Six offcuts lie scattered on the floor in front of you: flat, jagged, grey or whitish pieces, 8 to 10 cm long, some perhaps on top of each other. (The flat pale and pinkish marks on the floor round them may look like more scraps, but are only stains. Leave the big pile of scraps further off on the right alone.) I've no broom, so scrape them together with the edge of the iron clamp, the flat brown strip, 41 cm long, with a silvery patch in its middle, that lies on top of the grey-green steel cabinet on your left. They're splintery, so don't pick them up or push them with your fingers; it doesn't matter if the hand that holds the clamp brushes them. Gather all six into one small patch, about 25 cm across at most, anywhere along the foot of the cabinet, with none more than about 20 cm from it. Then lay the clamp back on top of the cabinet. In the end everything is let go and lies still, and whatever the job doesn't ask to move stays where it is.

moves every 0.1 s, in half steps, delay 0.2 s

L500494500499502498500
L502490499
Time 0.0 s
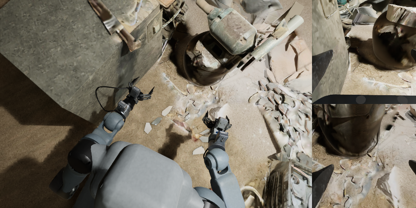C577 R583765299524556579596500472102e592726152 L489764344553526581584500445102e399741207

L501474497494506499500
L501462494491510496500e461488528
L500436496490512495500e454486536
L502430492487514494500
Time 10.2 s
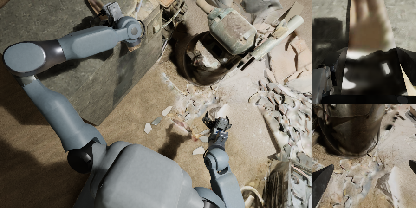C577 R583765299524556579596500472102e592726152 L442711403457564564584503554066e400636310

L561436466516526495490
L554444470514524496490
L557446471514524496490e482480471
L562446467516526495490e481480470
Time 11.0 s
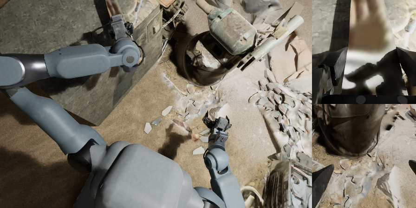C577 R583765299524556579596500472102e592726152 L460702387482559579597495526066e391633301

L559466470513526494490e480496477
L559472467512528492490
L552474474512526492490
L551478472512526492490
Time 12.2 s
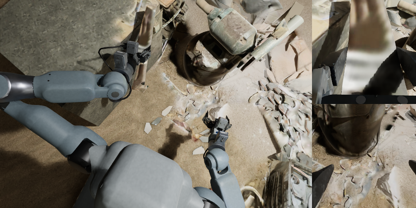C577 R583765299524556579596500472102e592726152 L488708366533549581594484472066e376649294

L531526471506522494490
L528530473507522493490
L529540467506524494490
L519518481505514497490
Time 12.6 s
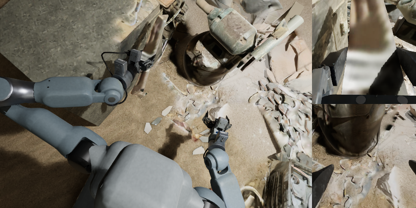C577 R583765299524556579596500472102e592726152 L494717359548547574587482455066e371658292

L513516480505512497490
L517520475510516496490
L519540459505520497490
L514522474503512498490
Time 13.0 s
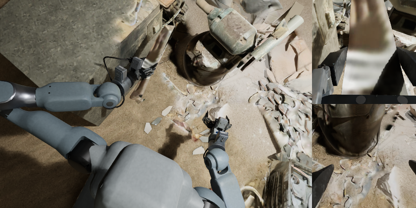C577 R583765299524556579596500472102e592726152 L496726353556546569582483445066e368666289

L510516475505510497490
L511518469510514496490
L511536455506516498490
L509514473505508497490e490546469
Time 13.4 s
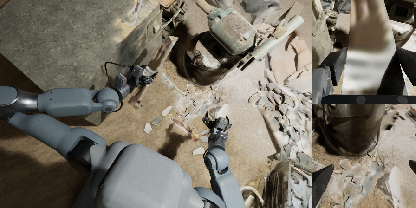C577 R583765299524556579596500472102e592726152 L497736346562546564576485437066e365675284

L508510471505508497490
L511514462511514498490
L510528449507516500490
L508510471506508498490
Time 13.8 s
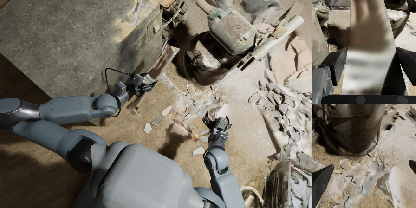C577 R583765299524556579596500472102e592726152 L497746336566547558570488430066e361686276

L509506473506508498490
L511510462509512499490
L511528446506516501490
L507514467504510500490
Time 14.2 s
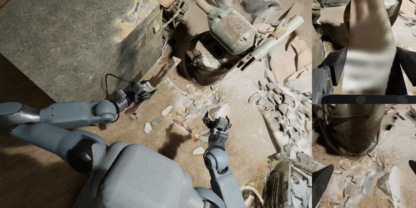C577 R583765299524556579596500472102e592726152 L497752330569547555566491426066e361687274

L509510470506510498490e498504494
L513512461509514499490e499510491
L513526446504516502490
L509508470504508500490
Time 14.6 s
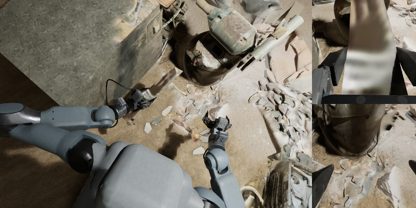C577 R583765299524556579596500472102e592726152 L497761319572549549558495419066e360687272

L513508473503510498490
L517514463507516500490
L515528450504518502490
L511512472504510500490
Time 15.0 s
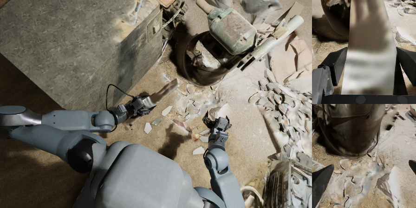C577 R583765299524556579596500472102e592726152 L498769310574552543551498414066e360690270

L513510475504512500490
L517518468504516500490
L518530453504518502490
L514512474504510500490
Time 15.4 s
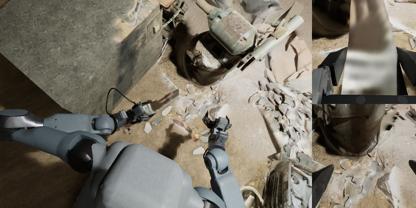C577 R583765299524556579596500472102e592726152 L498775303576554536543500410066e360693268

L517512478503512498490
L519522471504518500490
L516536459501522502490
L513516480502512499490
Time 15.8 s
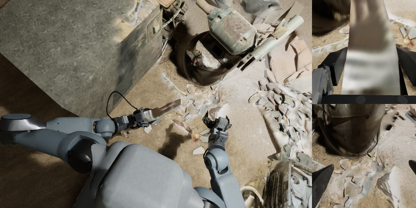C577 R583765299524556579596500472102e592726152 L499784295577557528533502406066e360698265

L514514484503512498490
L517526475504518500490
L516540461501522502490
L514518481502512499490
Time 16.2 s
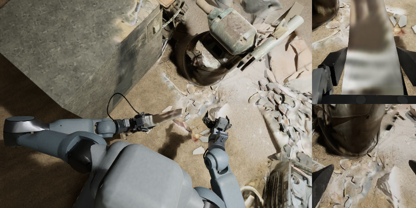C577 R583765299524556579596500472102e592726152 L499794286578561517519503402066e362704263

L514518484503514498490
L517528475503520498490
L513544465500522500490
L514520484501512497490
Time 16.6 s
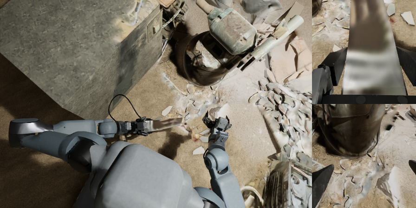C577 R583765299524556579596500472102e592726152 L499804280577563507506504400066e363709262

L513518487501512497490
L515528479501520497490
L510546467499524498490
L509524485501514497490
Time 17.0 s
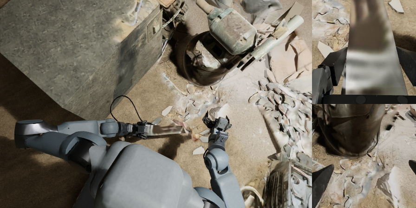C577 R583765299524556579596500472102e592726152 L499812275576565499496503400066e365714262

L510524489500512496490
L509532480500518496490
L502548473499522498490
L505528485499514498490
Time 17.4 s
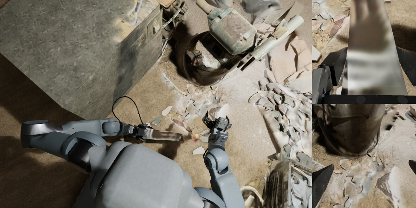C577 R583765299524556579596500472102e592726152 L497822270574566489484502401066e368719262

L508526490498512497490e517528494
L508534483498518494490e522534493
L500546478498518497490
L496544483498514497490
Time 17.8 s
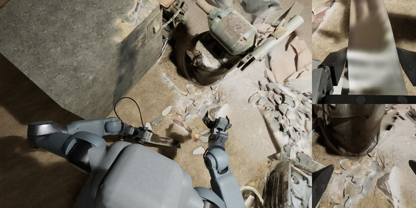C577 R583765299524556579596500472102e592726152 L495833263571567477470499405066e373726261

L501532487498512497490
L505524490498510497490
L508514495500508496490
L511508498498506494490
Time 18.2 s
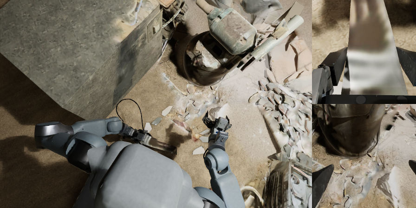C577 R583765299524556579596500472102e592726152 L492842260568567471463497407066e376730261

L512504500498504494490
L512504500
L513502499500502496490
L513500499500504496490
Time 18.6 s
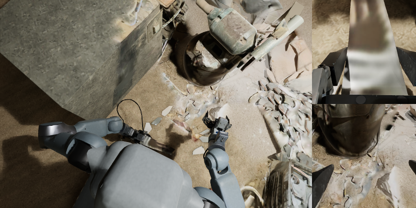C577 R583765299524556579596500472102e592726152 L491846259567567469460497408066e378733262

L514492500498504494490
L517494504498502494490
L515498502
L515494502
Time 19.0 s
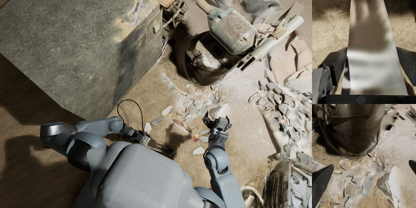C577 R583765299524556579596500472102e592726152 L491848259567567467459496409066e379734262

L515488502
L517486504
L517484504
L518484503
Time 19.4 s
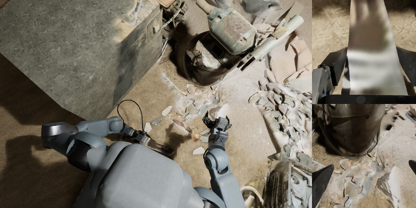C577 R583765299524556579596500472102e592726152 L491850258567567467459496409066e381736261

L518484503
L517484504
L517484504
L518484503
L518484503
L517484504
L517484504
L518484503
L518484503
L517484504
L517484504
L518484503
L518484503
L517484504
L527490504501500494490
L537496505500500493490
L537502505500500493490
L528504506500500493490
L518500505
L515498505
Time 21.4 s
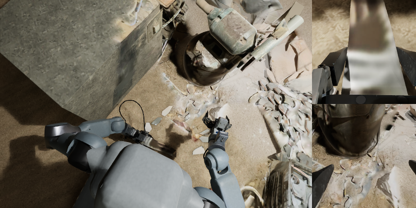C577 R583765299524556579596500472102e592726152 L494852259567566467459496409066e383738261

L515498505
L517494504
L512492504501500497490
L510492505
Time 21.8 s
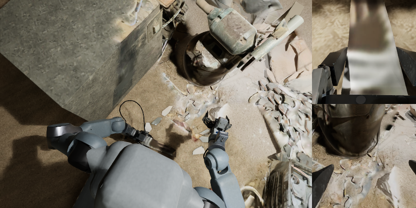C577 R583765299524556579596500472102e592726152 L493854259567566467459496409066e384739261

L510492505501500497490
L508494505
L510492505
L512490504
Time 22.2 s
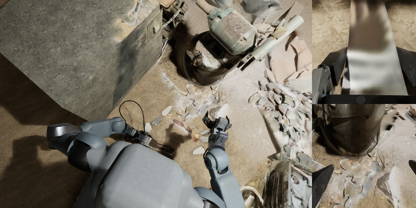C577 R583765299524556579596500472102e592726152 L493855259567567467459496409066e384739261

L512490504
L512488504
L512488504
L512488504
L512488504
L512488504
L514484503
L518480503
L515484502
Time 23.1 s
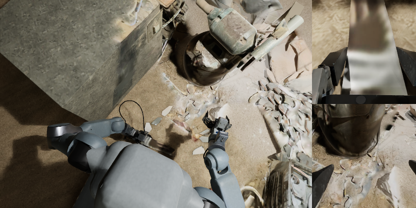C577 R583765299524556579596500472102e592726152 L493855259567567467459496409066e384739261

L508492502
L504496502
L504496502
L504496502
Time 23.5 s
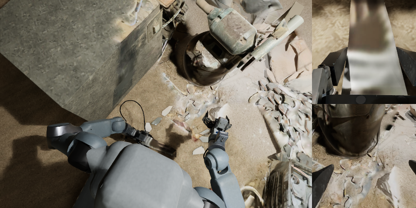C577 R583765299524556579596500472102e592726152 L494853259568566467459497409066e384739261

L505496504
L504496502
L504496502
L503496501
L503496501
L503496501
L503498501
L504498500
L503498501
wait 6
L503504501
L503510501
L500514512500494500490
L492514521500490500490
L493510538501484502490
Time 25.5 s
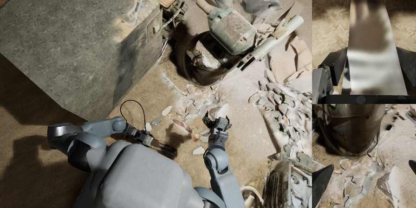C577 R583765299524556579596500472102e592726152 L496854260569565468460497408066e384740261

L494508546501480502490
L496506553501478502490
L495506555499478503490
L494506558499478503490
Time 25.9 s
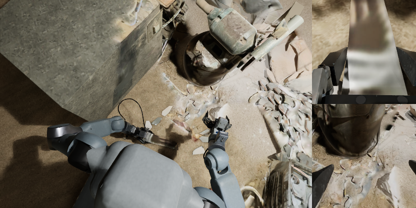C577 R583765299524556579596500472102e592726152 L496854270573565479474497403066e384740259

L498506560501478502490
L499506562501478502490
L498506563501478502490
L499506565501478502490
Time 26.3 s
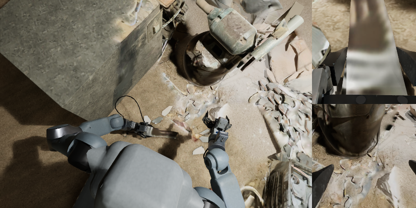C577 R583765299524556579596500472102e592726152 L497854282576565490489497401066e385740258

L498506568501478502490
L498506568501478502490
L499506572501478502490
L498506575501478502490
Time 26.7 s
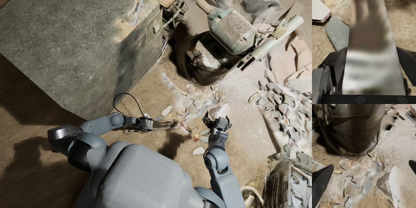C577 R583765299524556579596500472102e592726152 L498854294576564501504497400066e386742257

L496506576501478502490
L494506573502478503490
L494504573502476503490
L494504573501476502490
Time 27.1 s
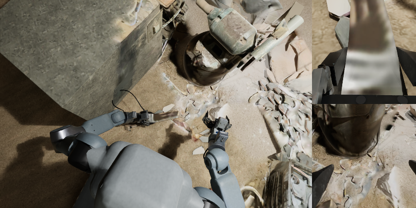C577 R583765299524556579596500472102e592726152 L499854306576564512518497402066e389744257

L492504574501478502490
L492504574501478502490
L491502572502478503490e522516493
L493500559502484503490e518514491
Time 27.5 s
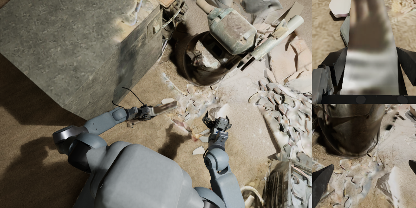C577 R583765299524556579596500472102e592726152 L499854319573564523533497406066e392746256

L494498546503488501490
L493486526501494502490
L495472510
L505450497
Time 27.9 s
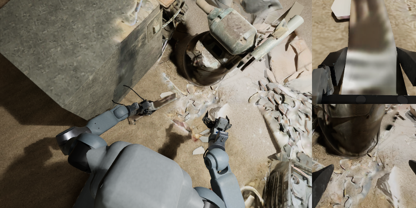C577 R583765299524556579596500472102e592726152 L499853327570565530541497409066e393747254

L515440486502504499490
L530438465502510499490
L537444450502514499490
L543456442502516499490
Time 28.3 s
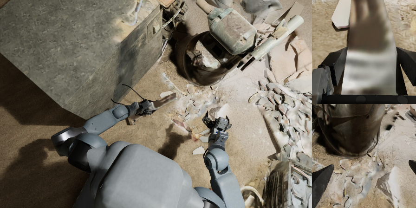C577 R583765299524556579596500472102e592726152 L501844323570566528539497408066e390745253

L543468437502518499490
L541474438503518501490
L524484463501510502490
L527486464502510499490
